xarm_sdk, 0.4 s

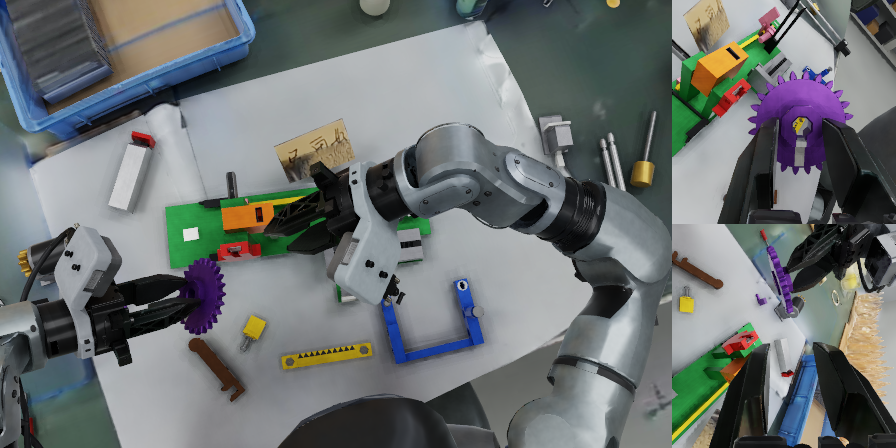R 255 22 256, 0 85 -53, 53 45 72, 27. L 236 137 211, 2 -87 -49, -78 -32 54, 28. Camera 155 4 824, 17 -5 -98, -30 -95 0
right.set_servo_cartesian([255.0, 22.2, 256.3, 126.7, -26.6, 161.5])
right.set_gripper_position(282)
left.set_servo_cartesian([236.2, 136.7, 211.3, 132.1, -43.2, -30.2])
left.set_gripper_position(288)

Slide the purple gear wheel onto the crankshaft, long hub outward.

right.set_servo_cartesian([248.1, 37.5, 257.1, 128.5, -22.0, 166.9])
right.set_gripper_position(273)
left.set_servo_cartesian([235.3, 135.0, 213.3, 131.2, -43.4, -29.8])
left.set_gripper_position(0)
